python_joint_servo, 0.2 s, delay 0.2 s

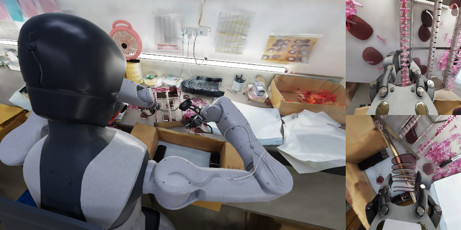R joints 2 -12 11 -110 2 -30 61, 412 -246 266, 25 51 -82, 89 -45 -1, 62. L joints 144 92 -133 -82 -114 35 14, 547 -4 203, 54 -6 -84, 30 -92 26, 16. Camera -181 -279 935, 68 15 -71, 22 -98 0
right.servo_j([0.031, -0.203, 0.185, -1.927, 0.034, -0.527, 1.069])
right.gripper.move(0.062)
left.servo_j([2.517, 1.600, -2.322, -1.426, -1.984, 0.613, 0.246])
left.gripper.move(0.016)

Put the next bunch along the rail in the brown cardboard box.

right.servo_j([-0.009, -0.016, 0.167, -1.992, -0.019, -0.810, 0.976])
right.gripper.move(0.022)
left.gripper.move(0.000)
